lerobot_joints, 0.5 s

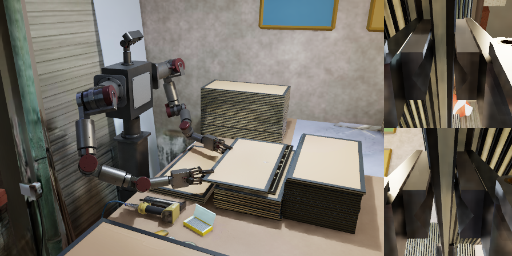R joints 104 -60 -116 -67 7 -26 119, 506 -219 137, 79 61 1, 2 0 -100, 11. L joints 73 91 -37 -63 -79 -40 -32, 525 97 137, 88 -48 2, -2 0 100, 12. Camera 935 -1678 932, -32 88 -34, 94 34 0
{"right_j1.pos": 104.1, "right_j2.pos": -60.3, "right_j3.pos": -116.4, "right_j4.pos": -66.5, "right_j5.pos": 6.6, "right_j6.pos": -25.6, "right_j7.pos": 119.4, "right_grip.pos": 14, "left_j1.pos": 72.8, "left_j2.pos": 90.9, "left_j3.pos": -37.3, "left_j4.pos": -63.4, "left_j5.pos": -79.2, "left_j6.pos": -39.8, "left_j7.pos": -31.6, "left_grip.pos": 14}

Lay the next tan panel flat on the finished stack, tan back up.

{"right_j1.pos": 104.1, "right_j2.pos": -60.5, "right_j3.pos": -116.5, "right_j4.pos": -66.5, "right_j5.pos": 6.4, "right_j6.pos": -25.7, "right_j7.pos": 119.4, "right_grip.pos": 46, "left_j1.pos": 72.6, "left_j2.pos": 90.8, "left_j3.pos": -37.2, "left_j4.pos": -63.2, "left_j5.pos": -79.0, "left_j6.pos": -39.9, "left_j7.pos": -31.9, "left_grip.pos": 46}
